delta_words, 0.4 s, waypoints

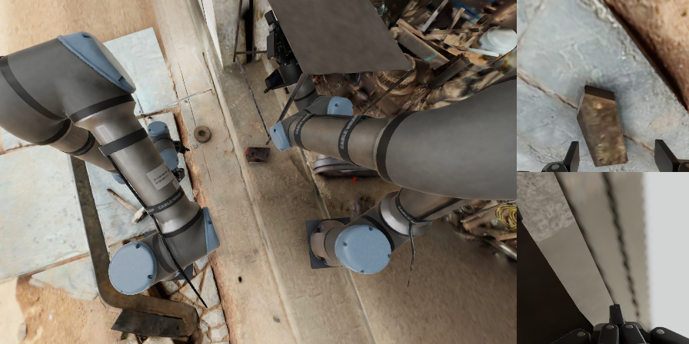R 45 412 514, -53 -64 55, -55 -23 -80, 0. L -384 1006 218, -10 90 -43, 93 -7 -36, 70. Camera 1054, 4 97 25, 100 -4 0

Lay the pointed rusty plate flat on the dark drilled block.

R right 1 up 3 away 1 tipaway 1 open 1 L left 19 down 20 near 19 tipnear 2 ccw 8 tipleft 5 open 1
